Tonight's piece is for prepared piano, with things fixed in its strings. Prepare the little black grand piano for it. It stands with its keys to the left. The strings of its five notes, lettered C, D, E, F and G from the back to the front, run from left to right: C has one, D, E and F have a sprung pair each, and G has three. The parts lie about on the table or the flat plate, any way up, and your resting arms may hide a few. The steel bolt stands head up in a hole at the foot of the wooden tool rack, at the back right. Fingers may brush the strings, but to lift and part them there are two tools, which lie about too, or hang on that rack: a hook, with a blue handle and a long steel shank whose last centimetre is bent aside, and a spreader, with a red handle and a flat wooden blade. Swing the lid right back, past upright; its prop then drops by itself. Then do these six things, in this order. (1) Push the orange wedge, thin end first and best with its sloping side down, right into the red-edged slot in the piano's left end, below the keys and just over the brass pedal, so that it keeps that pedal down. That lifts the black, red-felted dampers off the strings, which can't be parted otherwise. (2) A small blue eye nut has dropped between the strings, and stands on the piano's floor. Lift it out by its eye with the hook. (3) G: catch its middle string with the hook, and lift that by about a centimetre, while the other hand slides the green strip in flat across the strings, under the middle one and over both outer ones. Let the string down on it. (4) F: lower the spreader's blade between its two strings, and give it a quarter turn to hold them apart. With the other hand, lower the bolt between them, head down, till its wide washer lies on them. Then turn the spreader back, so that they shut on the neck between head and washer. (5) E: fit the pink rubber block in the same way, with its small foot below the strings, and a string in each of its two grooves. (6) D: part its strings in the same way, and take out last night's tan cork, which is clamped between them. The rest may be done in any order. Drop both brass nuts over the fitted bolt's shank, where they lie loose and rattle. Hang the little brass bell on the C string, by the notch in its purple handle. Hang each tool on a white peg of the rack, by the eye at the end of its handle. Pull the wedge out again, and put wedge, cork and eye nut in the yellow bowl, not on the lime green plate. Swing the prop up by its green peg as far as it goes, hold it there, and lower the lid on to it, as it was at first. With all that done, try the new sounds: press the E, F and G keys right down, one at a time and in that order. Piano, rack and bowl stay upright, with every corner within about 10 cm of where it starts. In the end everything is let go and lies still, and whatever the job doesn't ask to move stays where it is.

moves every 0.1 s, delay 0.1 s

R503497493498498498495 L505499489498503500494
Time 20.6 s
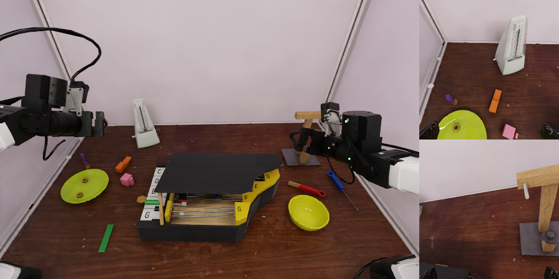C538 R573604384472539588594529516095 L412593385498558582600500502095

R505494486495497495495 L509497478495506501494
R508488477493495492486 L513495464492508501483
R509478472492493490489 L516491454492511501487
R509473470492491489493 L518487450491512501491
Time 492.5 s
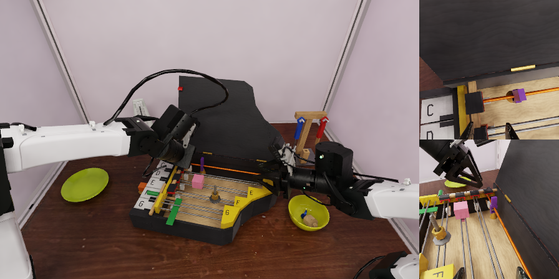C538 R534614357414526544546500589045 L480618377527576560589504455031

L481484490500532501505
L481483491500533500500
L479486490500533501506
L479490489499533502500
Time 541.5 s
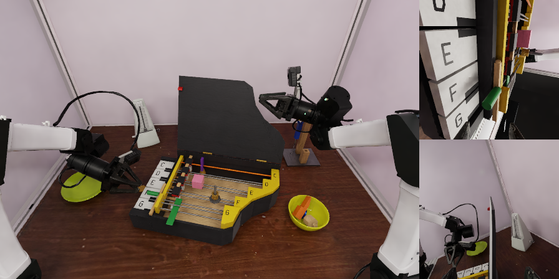C538 R538577397406481527520533592060 L450626353590540481539408491037

R481496506 L514507496
R479497508 L515508495
R481498508 L514505498
R485499508 L511502500503499499500
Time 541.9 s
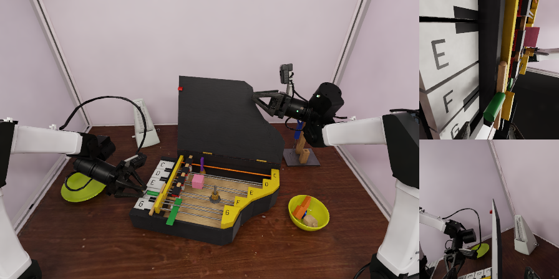C538 R531575398405481526518533593060 L455630350589540479540409494037

R490499507 L510499502504499498500
R493499506 L509499501504499498500
R495499504 L509498500504499498500
R495500503 L509497499504499498500
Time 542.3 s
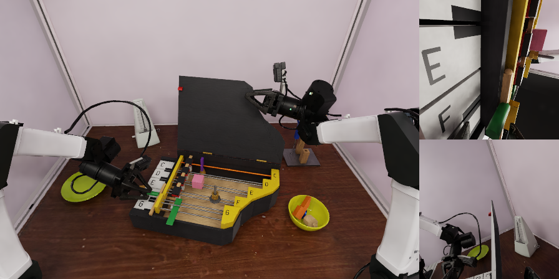C538 R528575400406481527519534592060 L458632350589540479540409495037

R497500502 L508496499504499498500
R498500501 L508495500504499498500
L505495501504500499500
L503495501504500499500
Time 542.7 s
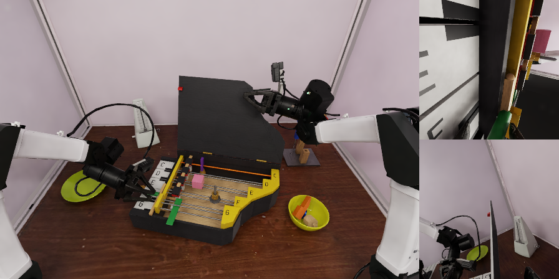C538 R527575400406481527520534592060 L460632350589540479540408495037

L501495501504500499500
L500495501504499499500
L500495501504500499500
L500496501504500499500
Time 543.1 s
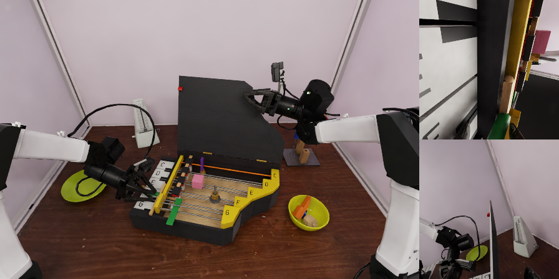C538 R527575400406481527520534592060 L460632350589540479540408495037

L500495500504500499500
L500495500504500499500
L500495500504500499500
L500495500504500499500
L500495501504500499500
L500496500504500499500
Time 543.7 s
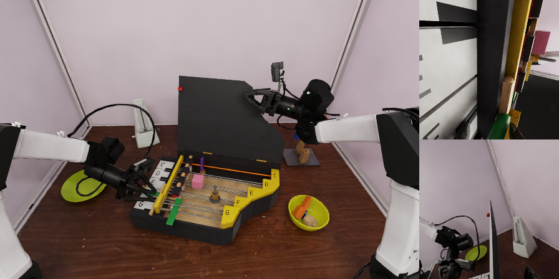C538 R527575400406481527520533592060 L460632350589540480539408494037

L500497500
hold
hold
hold
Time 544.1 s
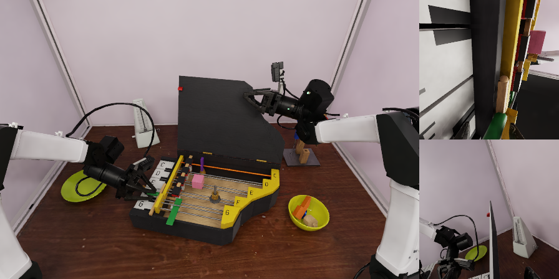C538 R527575400406481527520533592060 L460631350590540480539408492037

R500499500501499500460 L500499500501500500479
R500499500501499500460 L500499500501500500479
R500499499501499500464 L500499500501500500486
R500500498500499500490 L499502500500500501495
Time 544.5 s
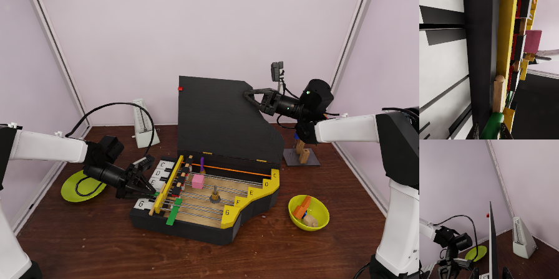C538 R527575401406481527520533592015 L460631350590539480538408492020

R501500498500499500494 L499502500500500501495
R500500498 L499502500500500501495
R501500498 L499502500500500501505
R501500498 L499502500
R500500498 L499500500504500501500
R501500498 L499497500508500500500
R501500498 L499493500515500498500
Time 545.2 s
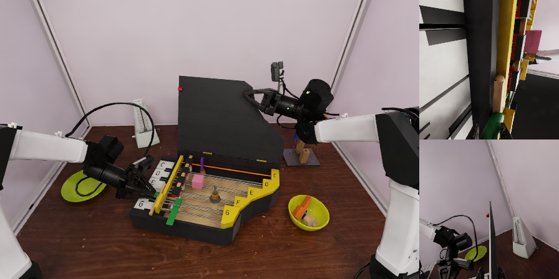C538 R527575401406481527520533592012 L460630350591538482537408489020

R501500498 L499490499521499496500
R501500498 L499489498525499496500
R501500498 L498488498526499496500
R501500498 L499489498525499496500
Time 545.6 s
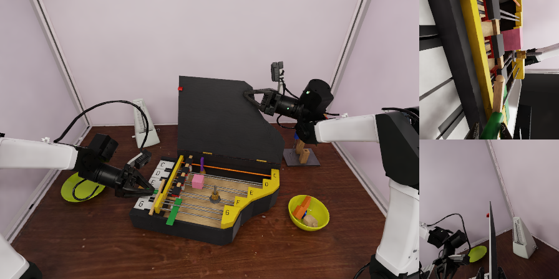C538 R527575400406481527520532592012 L460626349593536492531412465020

L498490498524499496500
L498491497524499496500
L498491496524499496500
L498491496524498496500
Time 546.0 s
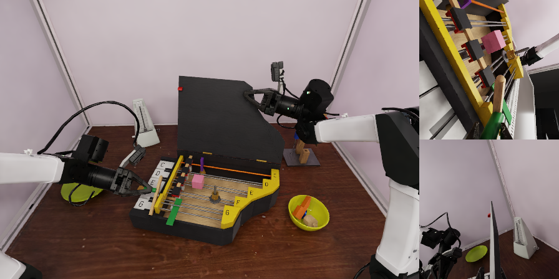C538 R527575400405481526519532593012 L460623348595533499527421446020

L498491495524498496500
L498492495524498495500
L497492495525498495500
L497493496524498495500
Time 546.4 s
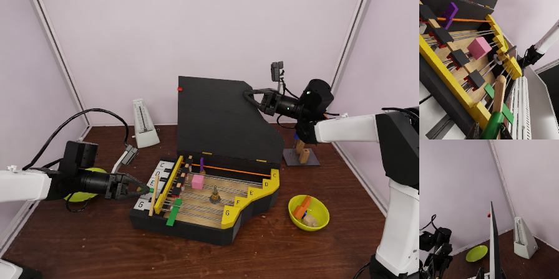C538 R527575400405481526519532593012 L459620345596526507523436427020

L498494496522498496500
L498496498518498497500
L498497499517498497500
L498497498517497497500
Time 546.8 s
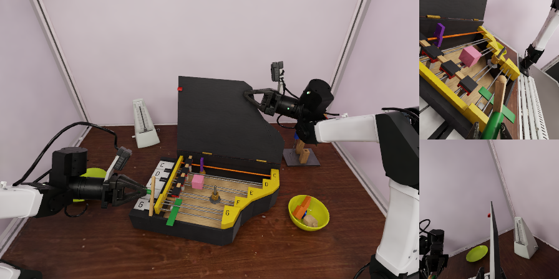C538 R527575400405481526519532593012 L459617342597520511520452414020

L498497499515497497500
L498498500514497497500
L499498501511497498500
L499499503508497499500
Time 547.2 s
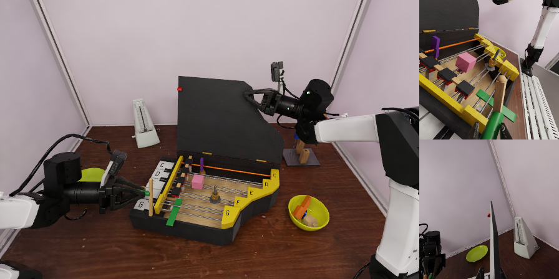C538 R527575400405481526519532593012 L459617341598515513518462409020

L499500504505497499500
L500500505503497500500
L500500505502497500500
L500500506502497500500
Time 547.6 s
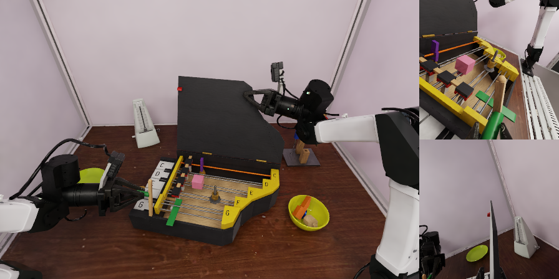C538 R527575400405481526519533593012 L458617340598514514518464408020

L500501506502497500500
L500500506502497500500
L500500506502497500500
L500500506502497500500
L500500506502497500500
L500500506502497500500
L500500506502497500500
L500500506502497500500
L500500505502497500500
L500500505502497500500
L500500505
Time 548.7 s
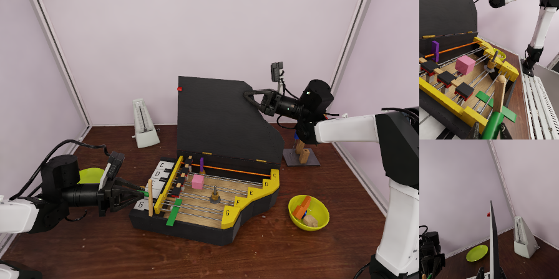C538 R527575400405481526519533593012 L458617340598514514518465408020

L500500504
L500500504
L500500504
R498498494503500497500 L500500502501499500500
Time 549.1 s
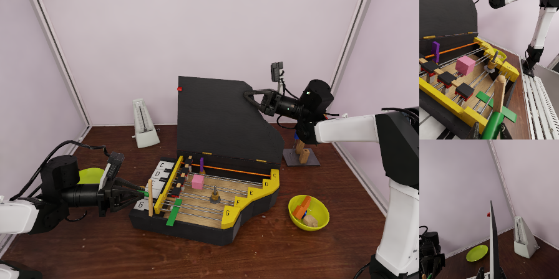C538 R527575400405481526519533593012 L458617340598514515519465408020

R495497489506499495500 L500500499501500500500
R493495478511498490500
R491490468517497486500
R488488459520496483500
R486489455522495481500
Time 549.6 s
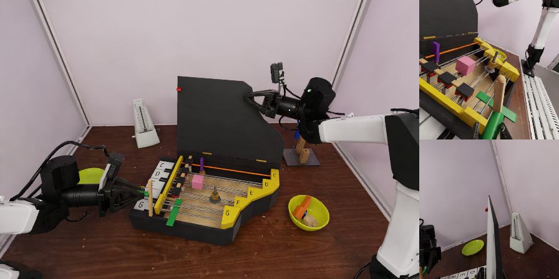C538 R527575396404488526523523595012 L458617340598513515519466408020

R485493453523495480500
R485500454523495480500
R486506455522497479500
R486511456521498479500
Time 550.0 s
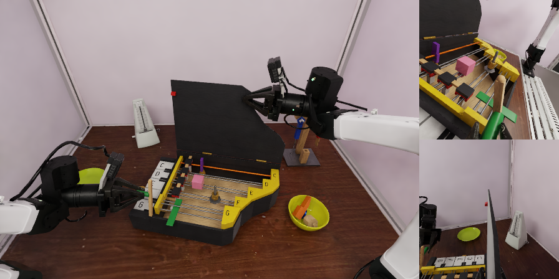C538 R524571383403500522522498597012 L458617340598513515519466408020

R487514457521500479500
R489517458520501479500
R490520461520502479500
R491522463520503479500
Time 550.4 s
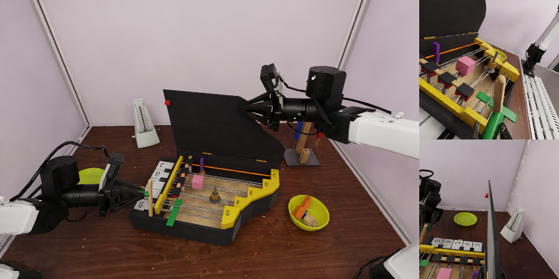C538 R521573371404512525522475594012 L459617340598513515519466408020

R491525465520504479500
R492526467520505479500
R494528470520507480500
R495528473520509480500
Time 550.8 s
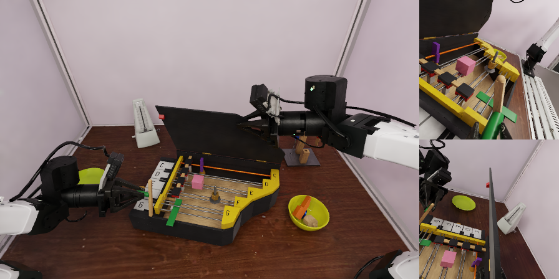C538 R518579358408524532517451586012 L459617340598513515519466408020

R496530475520510481500
R497529478521511482500
R498530481521512482500
R499528483522513483500
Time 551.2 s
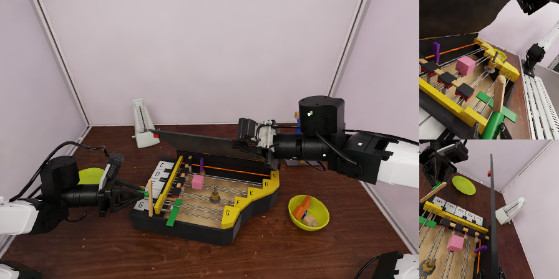C538 R516589347416532543512434574012 L459617340598513515519466408020

R499526486523514485500
R500522489524515487500
R501511498520513492500
R502505501519512495500
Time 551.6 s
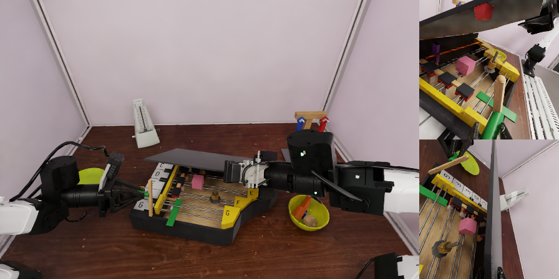C538 R516599341424537553506422562012 L458617340598513515519466408020

R501499503517511497500
R499501500516510498500
R498500499514509498500
R497499501512508499500
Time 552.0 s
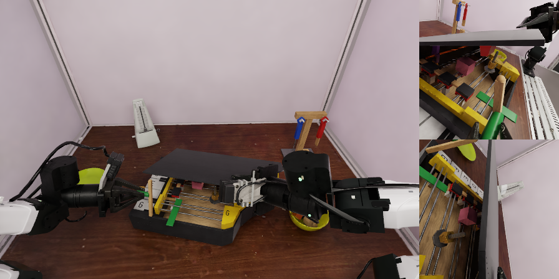C538 R516602339430533563505414551012 L458617340598513515519466408020

R496499501511507500500
R496498501510506501500
R496499501509506501500
R496498501508505501500
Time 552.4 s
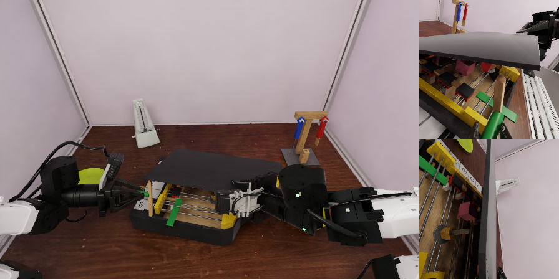C538 R516605338434531568504410544012 L458617340598513515519466408020

R496497501508505501500
R496495501506504502500
R496494502505503503500
R496492502503502503500
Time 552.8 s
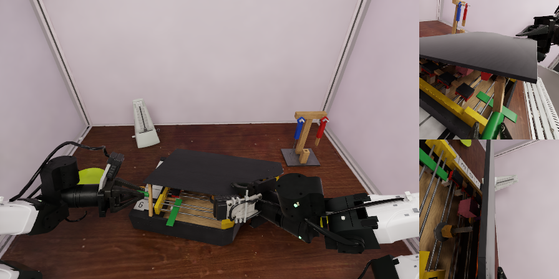C538 R516606338436529572504409540012 L458617340598513515519466408020

R496492502503501503500
R496493501503501503500
R496493501502501503500
R496493501502501503500
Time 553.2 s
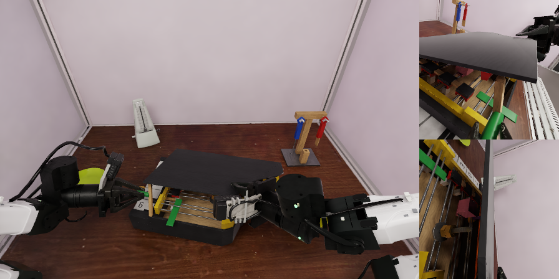C538 R516606338436528572504408540012 L458617340598513515519466408020

R496493501502501503500
R496493501502501503500
R496493501502501503500
R496493501502501503500
R496493501502501503500
R496494501502501503500
R496495501
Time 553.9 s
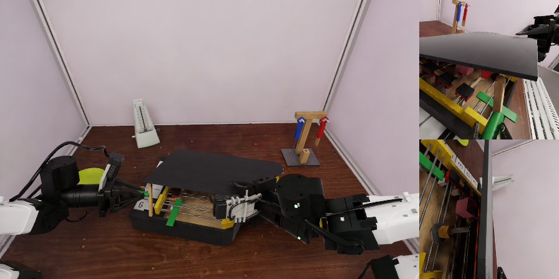C538 R516605338437527573506408539012 L458617340598513515519466408020

R497495500
R498495500
R498496499
R498496499
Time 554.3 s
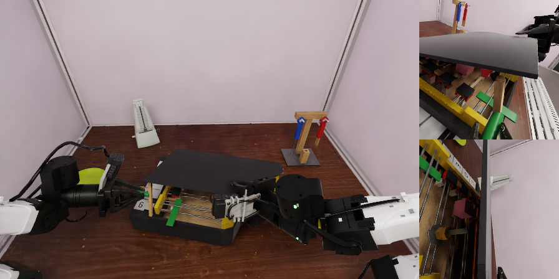C538 R516605339437526573507408538012 L458617340598513515519466408020

R498496499
R498497499
R498497499
R498497499
R498497499
R498497499
R498497499
R498497499
R498499498501500500500
R497500498
R497503497503501499500
R497506496504502499500
R498506496504502499500
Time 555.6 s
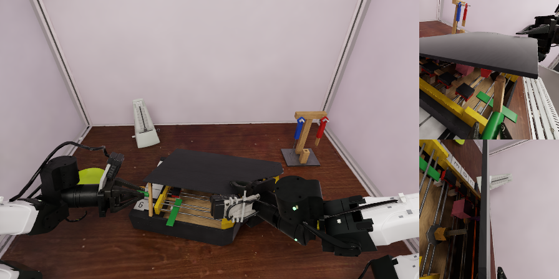C538 R515606338438524575507407536012 L458617340598513515519466408020

R499505497504502499500
R500503498503502499500
R501505499502501498500
R501505499
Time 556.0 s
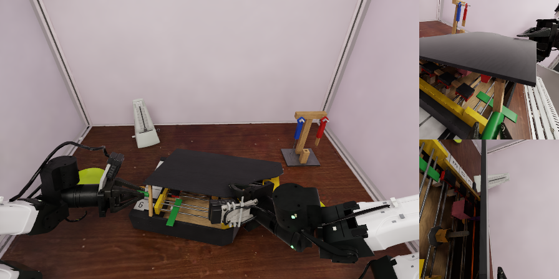C538 R515606337439522577508406533012 L458617340598513515519466408020

R501505499
R501505499
R501505499
R501505499
R501505499
R501505499
R501505499
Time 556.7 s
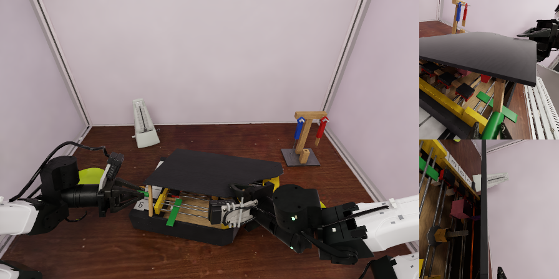C538 R515606337440521577507405532012 L458617340598513515519466408020

R500504499
R500503500
R500503500
R500503500
R500503499
R500502499
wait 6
R500502500500500499532 L500500500500500500516
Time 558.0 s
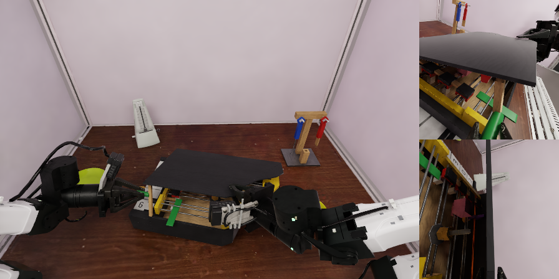C538 R515607337440522577507405532012 L458617340598513515519466408020

R499501500500500499532 L500500500500500500516
R499501500500500500522 L500499500500500500513
L501498500
L501497500
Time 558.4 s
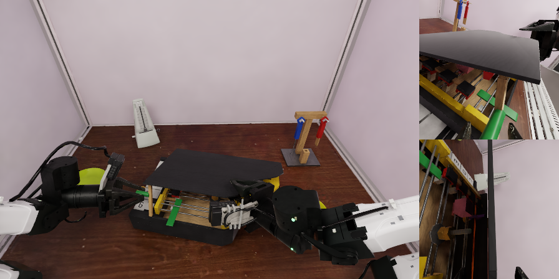C538 R515607337440522577506405532043 L458618340598515516520465409035

L501496500
R504499495 L494495500
R509497489 L488494499
R518493478499500500500 L476491498
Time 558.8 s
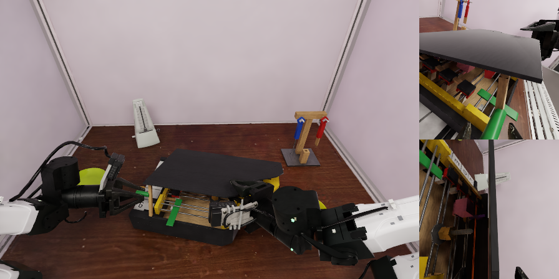C538 R515608336439523576505405532043 L457618341597515517521464409035

R527486472 L468488495503502500500
R524485479499501503500 L475489493503504500500
R522491486498503502500 L488480500504507506491
R520500491498504499500 L500474507504509513491
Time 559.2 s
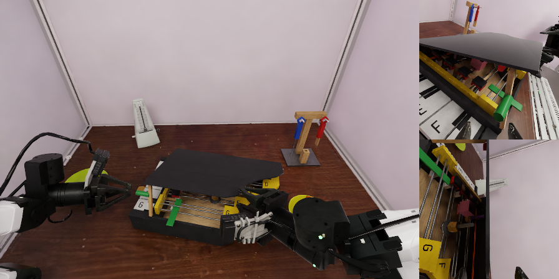C538 R521602328436520574507405532043 L449614342596517521526466409033

R515504494498503498500 L502478508503507512493
R511502496498503499500 L504489511503505515490
R508500502499503500500 L505509511500503519490
R506501502499503500500 L508515520501502523486
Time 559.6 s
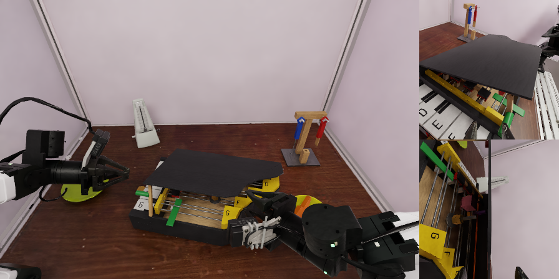C538 R523604326438523575504405532043 L450606349593531518526475407016

R504499502 L509512527505502525492
R504499502 L508520529507502526492
R503498501 L507526530507501526500
R503498501 L506535529507501525494
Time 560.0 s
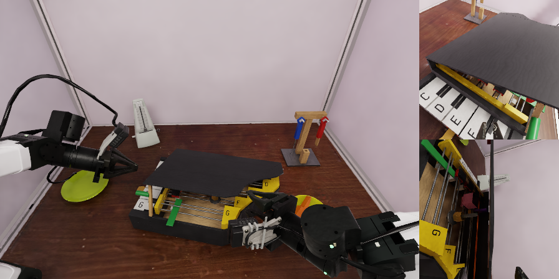C538 R524604326438523575504405532043 L452609357585549518530483406003

R503498502 L505539527507501522500
R503498501 L504536523507501519500
R503498501 L504530520507502514500
R503498502 L504522517508502510500
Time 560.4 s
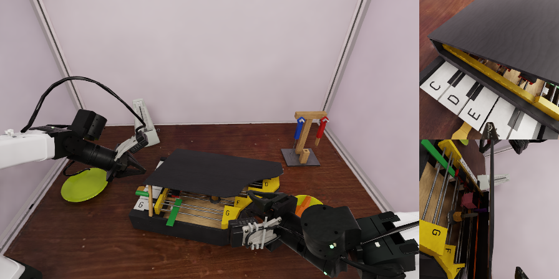C538 R524604326439523575504405532043 L453623363572567518533491406000

R503498502 L505516516508502506500
R503498501 L506511515508502503500
R503498501 L507509514508502502500
R503498501 L507508512507503501500
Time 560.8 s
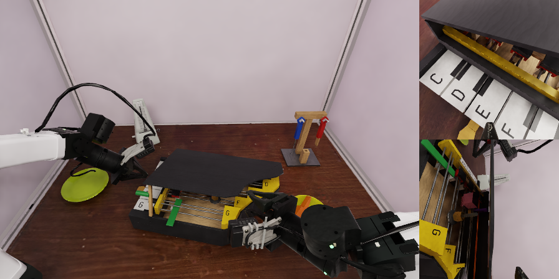C538 R524604326439523575504405532043 L453627366567571520533495406000

R503498501 L507506509506503500500
R503498501 L507507507505503499500
R502498501 L507507505505503499500
R502497501 L507509504504503498500
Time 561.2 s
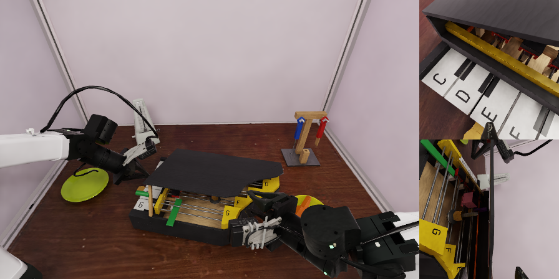C538 R524604326439523576505406533043 L453629367566572521533497406000

R501498501 L507510502504503499500
R501498501 L506509501503503499500
R501498501 L506507500503503499500
R501498501 L506505501503503498500
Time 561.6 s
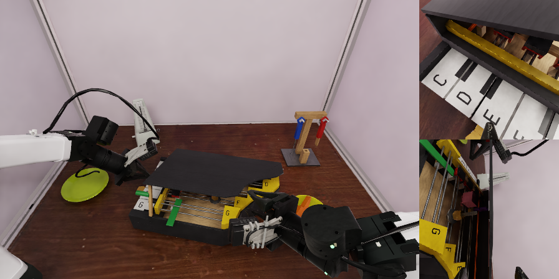C538 R524604326439523576505406533043 L453630367566572522533498406000

R501498501 L505505501503503498500
L505505500502503498500
L505505500502503498500
L505505499502503498500
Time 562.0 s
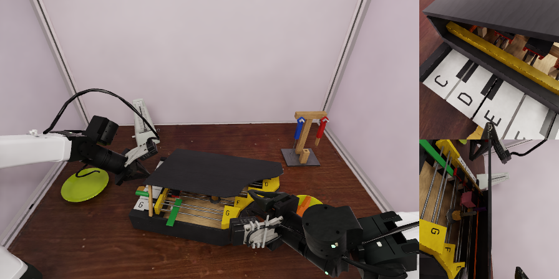C538 R524603326439523576506406533043 L453630368566572522533498406000

L505505499502503498500
L505505500502503498500
L505504500502503498500
L505504500502503498500
L505504500502503498500
L505504500502503498500
L505504500502503498500
L505504499502503498500
L505502499
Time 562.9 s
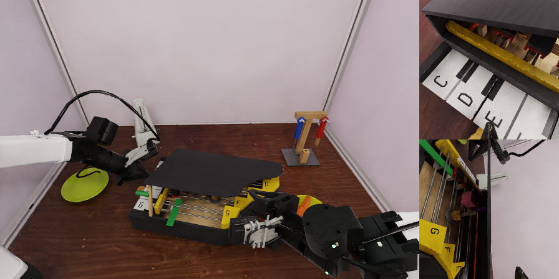C538 R524603326439523576506406533043 L453631368566571522532499405000

L504499499
L504498499
L504498498
L504498498
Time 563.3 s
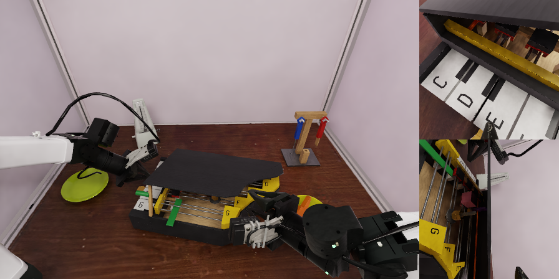C538 R524603326439523576506406533043 L453632368567571523532501405000

L504498497
L504498497
L504498497
L504499497
L504498497
L503499497
L502499498
L502499498
L502498498
L502499498
L502498498
L502499498
L502499498
L502498498
L502499498
L501499499495501498500
L500500499492501498500
L501501500484503497500
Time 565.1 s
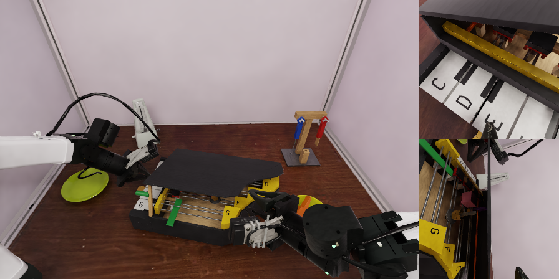C538 R524603326439523576506406533043 L454633368567571520531498405000

L501498501479504496500
L500499501482503495500
L497503497486502496500
L496505491489502497500
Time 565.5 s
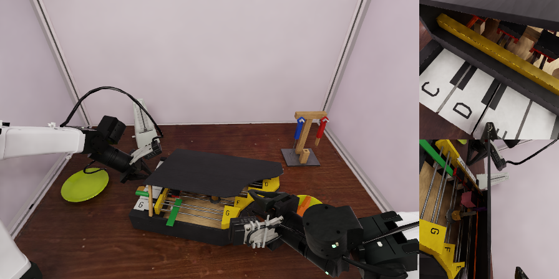C538 R524603326439523576506406533043 L455635369569572508528484405000

L498504494493501497500
L498504497495500498500
L497504499497500498500
L497504499497499498500
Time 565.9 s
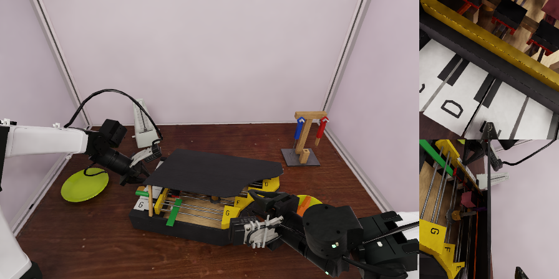C538 R524603326439523576506406533043 L455637368570571504526480406000

L497506499497499498500
L496507499497499499500
L496506499497499499500
L496505499497499499500
